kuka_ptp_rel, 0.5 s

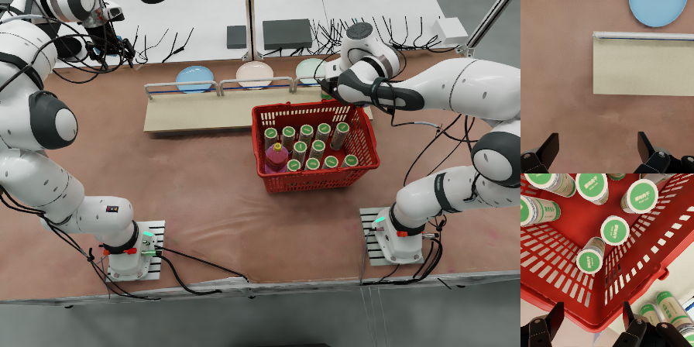R joints 18 -19 11 -137 -10 120 -96, 413 -352 288, 10 -18 -98, 78 62 -3, 70. L joints -2 3 0 -96 0 93 -4, 549 496 398, -9 0 -100, 1 -100 0, 89. Camera -293 11 1165, 44 -1 -90, -6 -100 -2

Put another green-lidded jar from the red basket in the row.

R: PTP_REL {A1 -0.43, A2 3.16, A3 1.50, A4 -6.04, A5 -3.71, A6 9.04, A7 4.68}
R: GRIP(69.6)
